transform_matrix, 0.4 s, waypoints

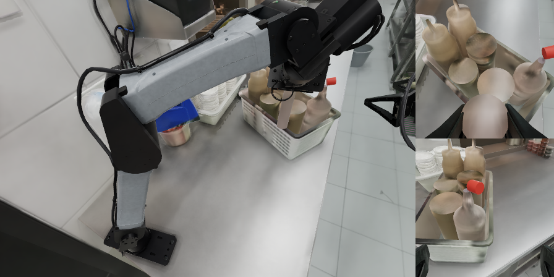R 389 -234 244, 66 68 -31, 72 -69 1, 98. L 366 -30 291, 79 0 -61, -4 -100 -5, 32. Camera -80 4 549, 63 31 -71, 29 -95 -15
right matrix: 0.208 0.723 0.659 0.389 0.232 -0.691 0.684 -0.234 0.950 0.011 -0.311 0.244; gripper: 0.098
left matrix: 0.610 -0.038 0.791 0.366 -0.062 -0.998 -0.001 -0.030 0.790 -0.049 -0.611 0.291; gripper: 0.032

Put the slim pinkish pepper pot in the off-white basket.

right matrix: 0.207 0.723 0.659 0.389 0.232 -0.691 0.685 -0.234 0.950 0.011 -0.311 0.244
left matrix: 0.563 -0.201 0.802 0.372 -0.114 -0.980 -0.166 -0.056 0.819 0.002 -0.574 0.303; gripper: 0.000
